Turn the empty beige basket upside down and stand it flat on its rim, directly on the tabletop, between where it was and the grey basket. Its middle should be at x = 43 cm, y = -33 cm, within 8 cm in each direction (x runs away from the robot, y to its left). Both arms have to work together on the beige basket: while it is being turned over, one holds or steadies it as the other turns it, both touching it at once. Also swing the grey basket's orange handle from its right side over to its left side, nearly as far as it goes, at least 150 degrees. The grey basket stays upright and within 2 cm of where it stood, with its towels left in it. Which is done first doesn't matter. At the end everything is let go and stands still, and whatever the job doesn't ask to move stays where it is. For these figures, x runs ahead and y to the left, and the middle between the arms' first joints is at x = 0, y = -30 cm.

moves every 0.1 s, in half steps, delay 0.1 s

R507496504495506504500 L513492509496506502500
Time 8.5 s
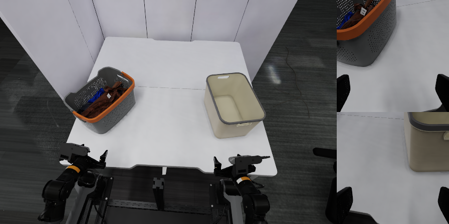C555 R564688321489552585599503512100 L420687328512555583597511478100

R512494508492512509500 L527484518492514504500
R520488513486520514494 L543472536489522505490
R529484517483526518494 L555458551488528504490
R528486516486524514500 L549458549492524502495
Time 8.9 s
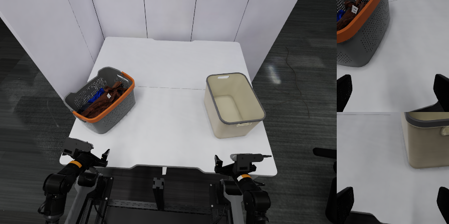C555 R566687323492557582599510503095 L425685332518562576594513468091

R528486516487526513495 L546460557496524499492
R528484519487526513495 L545462566497522498493
R528484519487526513500 L542464567495520497500
R529486522487528513500 L538466573498518496493
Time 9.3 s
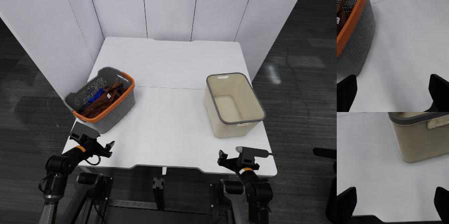C555 R570685325498563578598518488090 L432681341526566570589511456084

R528486523487528513500 L536470579497518493493
R528488523488526511500 L532472582500518493500
R529486524488528511492 L526476587501516491493
R530486527489530509492 L518480592501512491494
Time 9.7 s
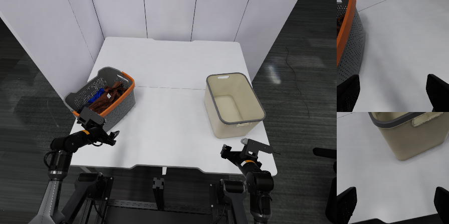C555 R573684328503568573594524475088 L436678352534568565584509447076

R530486527489528509500 L513484593501510491500
R529488529490530508495 L507490594503508492494
R527488532491530511495 L503496596503506492494
R528488533492532509500 L500498594504504491500
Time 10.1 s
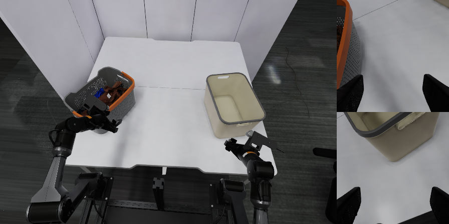C555 R578682333509574566586527457079 L438677367541568561580505441066

R530490534493534507495 L493502594504502491494
R533492534491534506495 L490508594504500491494
R531494533491532506500 L486512592504498493500
R530494534492532504495 L481514589504498493495
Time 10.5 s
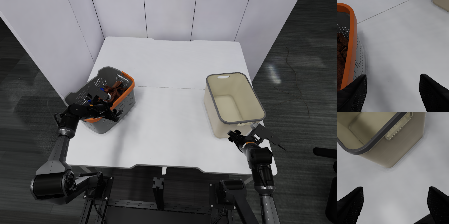C555 R582681339517578560575529441074 L437681382545567559579501439061

R530494537492534504495 L477520588504496493500
R530496537492534504500 L475522587504496493500
R529498539493532503495 L472526585504494493500
R531500540494532501495 L469530583504494493500
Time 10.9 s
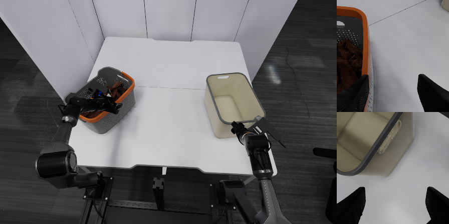C555 R586681345523581554564529429069 L434685393546565560579499439056

R531500540494532501500 L467532579503492495500
R534502549494538501495 L478520555503494495500
R536504561496544499495 L486506532504496498500
R537510563498546499493 L494496516
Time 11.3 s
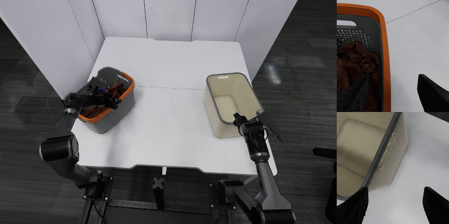C555 R591681354532583545546528416062 L431690403546564561581498441056

R534512557499542497495 L495494511
R528512548499534497500 L495496511
R524506540501526496495 L495496511
R519506532501522496495 L496496509
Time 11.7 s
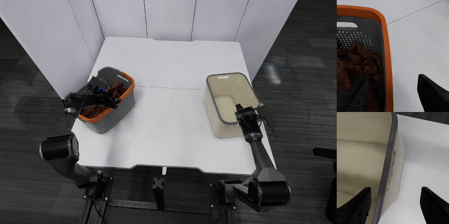C555 R594684362540584537529526408056 L430690404546564562581499441056

R517506526501518496500 L497498505
R515504520501514496500
R513504516501512496500
R513502516501510496500
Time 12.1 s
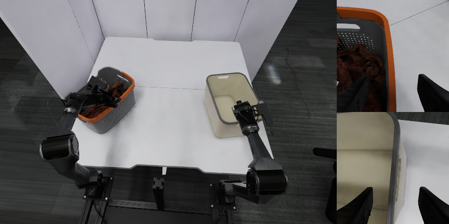C555 R596686366544583533520527406053 L430690405546563563581499442056

R513502516501510496500
R513502516501510496500
R511500512499508497500
R507498507499506497500
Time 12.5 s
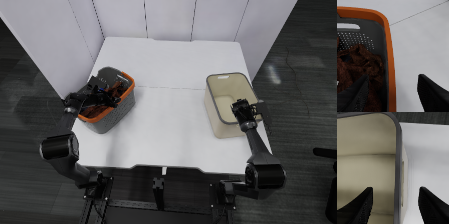C555 R597687369546583531515527405053 L430690405546563563581499442056

R506498502
R507498500
R507498500
R507498500
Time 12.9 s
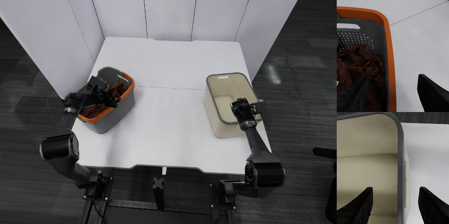C555 R597687369547583531514528405053 L430690405546563563581499442056

R506498499
R504498498
hold
hold
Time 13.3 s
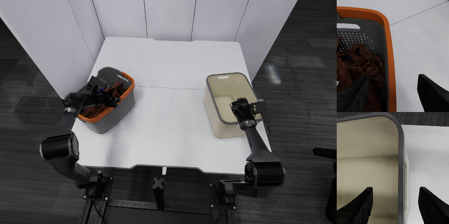C555 R598687370548582531514527405053 L430690405546563563581499442056

hold
hold
R502512501494498501500 L505508503500500500493
R503524502491498503500 L507516507500500500493
R507540504484498506492 L513530513498500499492
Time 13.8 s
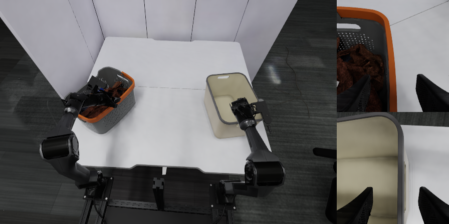C555 R598687370548583530514526405053 L430690405546563563582499442051

R509554504480498508492 L516542516498500499494
R505540503486498507500 L516536508
R505538503486498507495 L517534507498500499494
R504536505487498508495 L517532507498500499495
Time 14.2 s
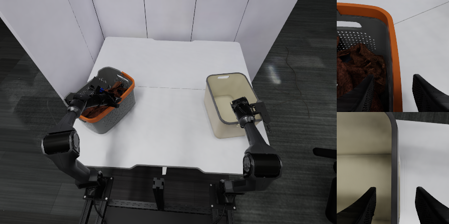C555 R600694370546586521513516402044 L431694408545563564582499443043

R506538506487498508500 L517534507
R501526506491498506500 L513526502
R501520506494498506495 L513524499497502501494
R501518506495498504495 L513522499497502501494
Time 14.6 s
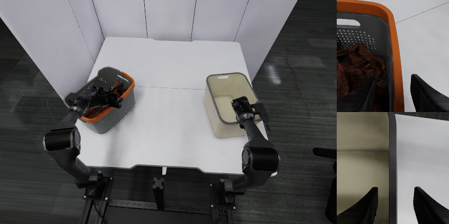C555 R601700370544589514513509401040 L432698410545562564582499443038

R502520504494498506500 L514524500
R499520504494498506500 L514522500
R499520504496498507500 L513522499
R499520504497498505500 L513522499
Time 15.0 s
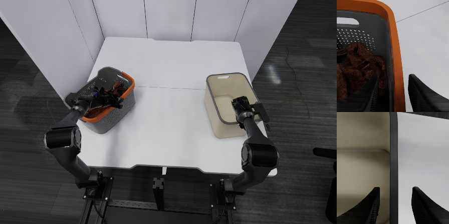C555 R602703370542590510513505401037 L433700411545562564582499443034

R499516504497500505500 L512520496
R499510504498500503487 L512516493497502498492
R498506503501498503487 L510512492497502498492
R498504503501498503494 L510510492
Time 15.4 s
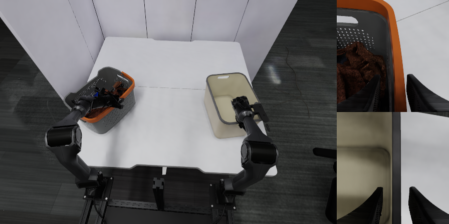C555 R602705371542590508513503401025 L433702412545562564583499444027

R498502503 L508510491
L508508491
L507506493
R499502502502500501475 L505504496499500502474
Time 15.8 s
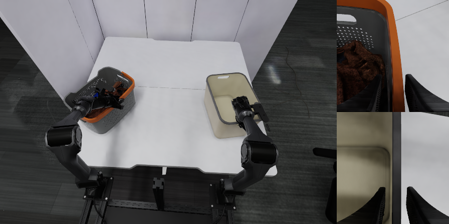C555 R602705370541591508513503401025 L434703411545563564582498443027

R499500502502500501475 L503502499499500502474
R500500500502500501490 L500500500500500500488
R500500500500500500493 L501500498500502500491
R500500500500500500493 L498500499502502501491
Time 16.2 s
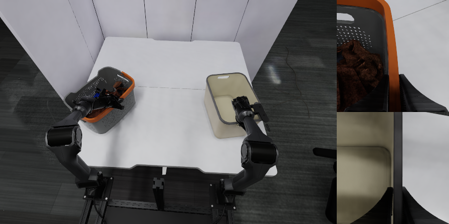C555 R602705371541591509514503401008 L434703411545563563582498443010

R500500500500500500493 L497500501502500501491
hold
hold
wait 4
R492500497500494500493 L500492500496502495491
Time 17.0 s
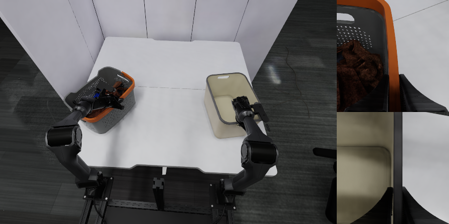C555 R602705371541591509514503401008 L434703411545563564582498443010

R486500496500488500493 L500482500491502489491
R474500492500478500493 L500464500482500476491
R465500488500468500493 L499450502476500464491
R456500487497460501493 L497444505470500458491
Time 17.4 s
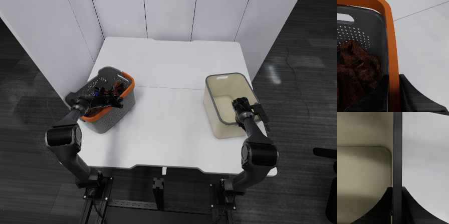C555 R601705370540591511517505402008 L434700411549563560582490443010

R450500488497456501493 L493440507470500456491
R450500488496456499493 L490442508468500454491
R450500488497456498493 L487444508467500456491
R452500489497458498493 L483446510467500456491
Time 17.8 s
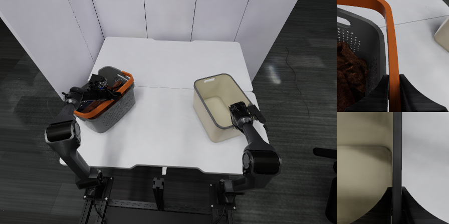C555 R594705368537591519535505406008 L432692413563558551576464447010

R453500488497456498493 L481450514467498456491
R454500486498456499493 L487468508477498473540
R454500486498456499493 L492484504486498488540
R454500486497456498493 L497494501497498512530
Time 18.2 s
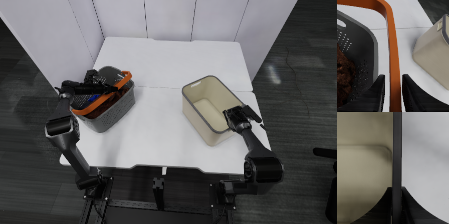C555 R588705367532591526553505415008 L429686415573552544569445452030

R453500488497458498493 L498494499503500528510
R453500488499458497493 L494496498507498541500
R454500486499458497493 L494490501510498546500
R454500486499456497493 L492490502514496548500
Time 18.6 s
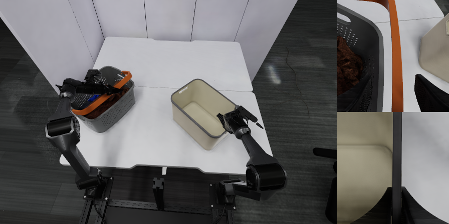C555 R581705365526591531568505427008 L429687414565562543575456450049

R456498487499456497493 L489492502514496548500
R453500488499456497493 L486494500514496548500
R453498488499458497493 L484498499511494548500
R454498486499458497493 L483502496512494547500
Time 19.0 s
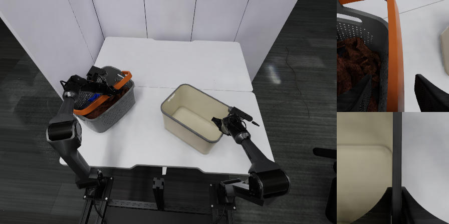C555 R575705363520591536581505442008 L428687414547575548582483446049

R454498486499458497493 L483504496512494547500
R454498486499458497493 L481504497513494545500
R454498486499458497493 L479502496513492545500
R468498490501468498493 L484496499512492529500
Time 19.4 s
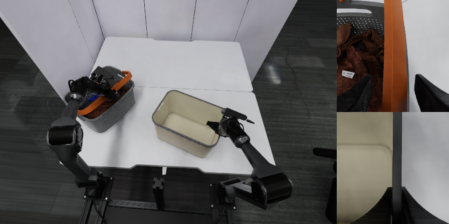C555 R568705361513592538591505458008 L426690412526582551582509444049

R471498490501470498493 L483494501511492527500
R471498490501472498493 L486494500512494525500
R470498492501472498493 L486494500511494527500
R476498493501478498493 L489490502510494517500
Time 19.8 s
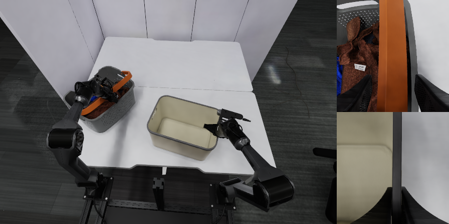C555 R563705360507592539596505471008 L424692411509583555578528444049

R480498494501480498493 L491488503510492514500
R478498493501480498493 L491488503512494515500
R477498492501476498493 L490490501512494518500
R474498492501476498493 L487492501512494518500
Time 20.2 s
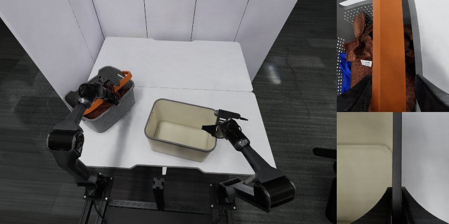C555 R561705360504592540597505477008 L423693410502583556575536445049

R478498493501478498493 L490488501512494515500
R484498494501484498493 L495484504510494507500
R489498495501488498493 L498482506509494501500
R491498496501490498493 L498482506508494498500
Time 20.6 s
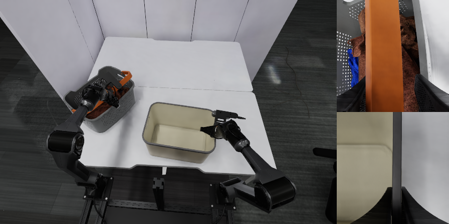C555 R559705359501592540599505484008 L422694410494581558571544445049

R492498497501492498493 L500482507508494496500
R492498497501492498493 L501482506508494496500
R494498498501494498493 L499484504505496496500
R497498498 L501490503
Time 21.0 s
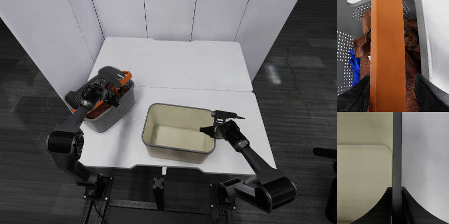C555 R558705359501592540599505486008 L422693410494580560573545448049

L501494503
L501494503
L499496502
L499496502
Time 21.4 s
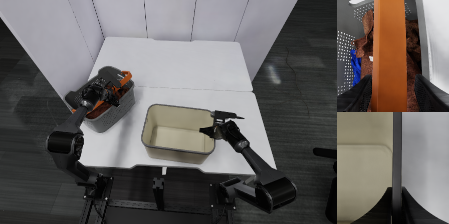C555 R558705358500592540599505487008 L422693410494580560573544448049

L499496502
hold
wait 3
L486478514503504499500
L469456528505508496500
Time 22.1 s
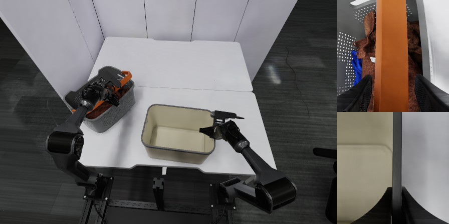C555 R558705358500592540599505487008 L422692411494579561573545448049

L455442535506508492500
L449446536503508488500
L443458539499502480500
L439470541496498473500
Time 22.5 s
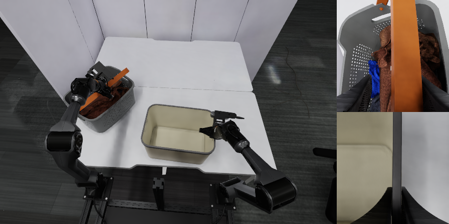C555 R558705358500592540599505487008 L414678418502574567573545448050

L458492527495496479500
L458502527495490475500
L452504533496482473500
L441506542495472468500
